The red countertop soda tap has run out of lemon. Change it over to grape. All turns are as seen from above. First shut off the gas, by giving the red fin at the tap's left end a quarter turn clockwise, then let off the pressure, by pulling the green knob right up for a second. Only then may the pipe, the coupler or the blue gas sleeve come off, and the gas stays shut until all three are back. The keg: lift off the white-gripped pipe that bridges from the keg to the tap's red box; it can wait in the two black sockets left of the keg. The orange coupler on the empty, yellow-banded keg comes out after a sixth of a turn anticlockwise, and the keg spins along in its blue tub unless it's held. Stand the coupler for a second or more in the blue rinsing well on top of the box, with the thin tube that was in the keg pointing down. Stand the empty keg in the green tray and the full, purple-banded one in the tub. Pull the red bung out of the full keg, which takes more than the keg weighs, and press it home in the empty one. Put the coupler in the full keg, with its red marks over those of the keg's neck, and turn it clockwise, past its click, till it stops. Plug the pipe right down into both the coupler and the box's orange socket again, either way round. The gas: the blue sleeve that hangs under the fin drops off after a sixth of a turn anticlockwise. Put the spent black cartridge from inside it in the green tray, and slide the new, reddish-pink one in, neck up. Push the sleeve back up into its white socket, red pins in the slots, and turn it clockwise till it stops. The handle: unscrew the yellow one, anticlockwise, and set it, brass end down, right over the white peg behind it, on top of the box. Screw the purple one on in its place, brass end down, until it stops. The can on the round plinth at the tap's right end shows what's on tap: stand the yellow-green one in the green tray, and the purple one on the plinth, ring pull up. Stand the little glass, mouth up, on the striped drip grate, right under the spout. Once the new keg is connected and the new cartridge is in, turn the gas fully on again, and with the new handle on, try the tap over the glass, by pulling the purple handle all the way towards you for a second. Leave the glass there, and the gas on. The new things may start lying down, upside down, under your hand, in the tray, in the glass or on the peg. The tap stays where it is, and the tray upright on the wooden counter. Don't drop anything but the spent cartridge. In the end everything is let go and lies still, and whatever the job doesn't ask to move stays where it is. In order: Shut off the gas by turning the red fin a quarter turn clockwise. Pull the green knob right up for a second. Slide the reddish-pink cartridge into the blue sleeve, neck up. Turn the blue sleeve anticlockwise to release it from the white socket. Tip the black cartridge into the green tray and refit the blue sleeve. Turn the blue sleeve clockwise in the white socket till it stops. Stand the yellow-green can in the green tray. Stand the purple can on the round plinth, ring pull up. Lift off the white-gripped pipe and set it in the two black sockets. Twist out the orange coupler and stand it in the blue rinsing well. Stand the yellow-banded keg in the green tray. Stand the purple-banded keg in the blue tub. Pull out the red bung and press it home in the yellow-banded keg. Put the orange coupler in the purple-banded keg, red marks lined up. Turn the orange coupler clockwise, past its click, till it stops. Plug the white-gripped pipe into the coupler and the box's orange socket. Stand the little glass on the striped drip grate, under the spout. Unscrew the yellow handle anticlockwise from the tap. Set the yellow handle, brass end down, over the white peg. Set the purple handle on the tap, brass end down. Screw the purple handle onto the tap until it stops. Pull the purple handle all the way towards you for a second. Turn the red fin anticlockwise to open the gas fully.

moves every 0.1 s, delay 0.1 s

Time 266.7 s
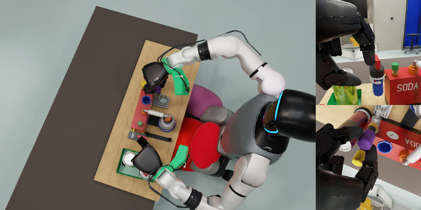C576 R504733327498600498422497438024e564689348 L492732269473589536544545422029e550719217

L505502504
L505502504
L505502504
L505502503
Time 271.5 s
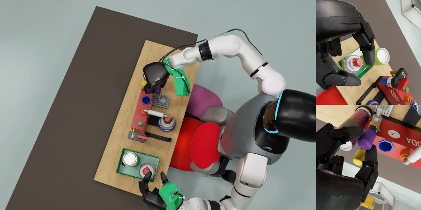C576 R504733327495600499421495439023e565688348 L502727246504550586600501495029e564724215

hold
R500501499499500499527
R500501500499500499527
R500501500500500500519
R500500498500500501513
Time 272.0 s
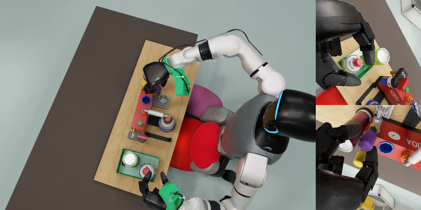C576 R505734328497600499421497439034e565689348 L502727246504550586600501495029e564724215

R499499498500499501510
R499499498500499501508
R499499499500500501506
R499499499500500500505
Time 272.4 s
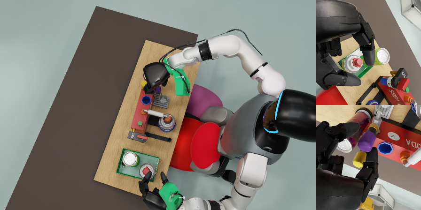C576 R504734328496600499421496439038e565689349 L502727246504550586600501495029e564724215

R500499500500500500505
R500499500500500500505
R500499500500500500505
R500499500500500500505
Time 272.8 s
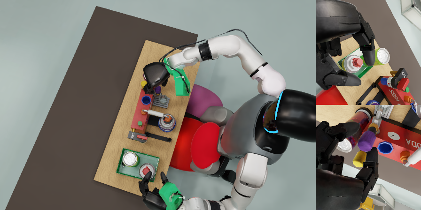C576 R504733328496600499421496439039e565688349 L502727246504550586600501495029e564724215

R500500500500500500505
R500500500500500500505
R500490500500500500505
R501480500500500500505
R504473499494508499505
R506472497488516498505
R514480501478526497505
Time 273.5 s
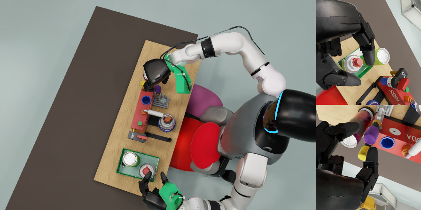C576 R505725328497600494416494446039e569685351 L502727246504550586600501495029e564724215

R520488504471532497505
R527496510465534497505
R531501512463533498505
R535502515462531499505
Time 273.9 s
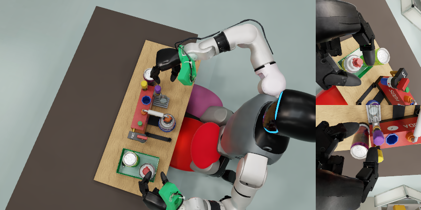C576 R515723334490591460402485491039e582685357 L502727246504550586600501495029e564724215

R537502516462531500500
R538502519462530501500
R539502520463530502500
R533501519469527503500
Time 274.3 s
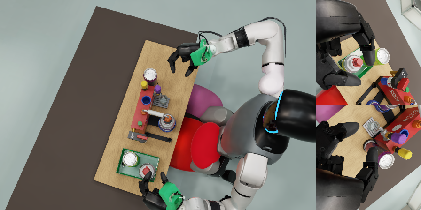C576 R531726344464564432409494542039e600685359 L502727246504550586600501495029e564724215

R527501517475523503500
R515502508485513502500
R507501503493505501500
R502502499
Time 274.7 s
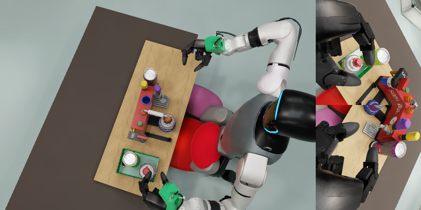C576 R536725347451550428417500556039e606684358 L502727246504550586600501495029e564724215

R503504500
R503504500
R503504499
R502503500
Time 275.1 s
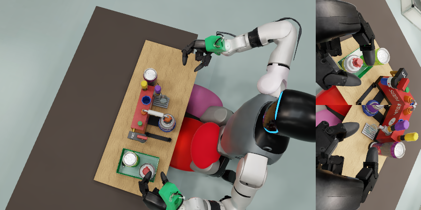C576 R536726347452550428417500556039e607684358 L502727246504550586600501495029e564724215

R501502500
hold
hold
hold
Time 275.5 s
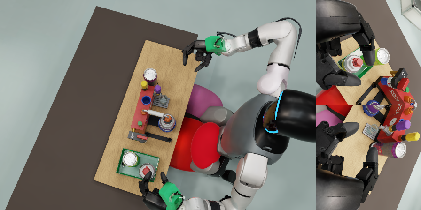C576 R536726347452550428417501556039e607684358 L502727246504550586600501495029e564724215

hold
hold
hold
hold
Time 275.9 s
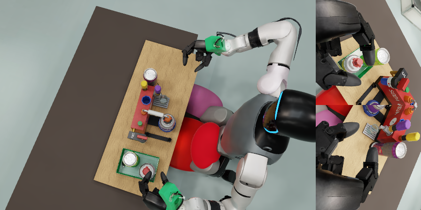C576 R536726347452550428417501556039e607684358 L502727246504550586600501495029e564724215

hold
hold
hold
hold
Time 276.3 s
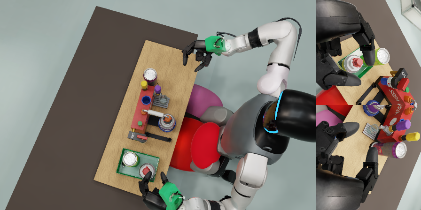C576 R536726347452550428417501556039e607684358 L502727246504550586600501495029e564724215

hold
hold
hold
hold
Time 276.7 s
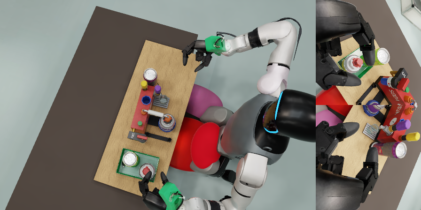C576 R536726347452550428417501556039e607684358 L502727246504550586600501495029e564724215

done
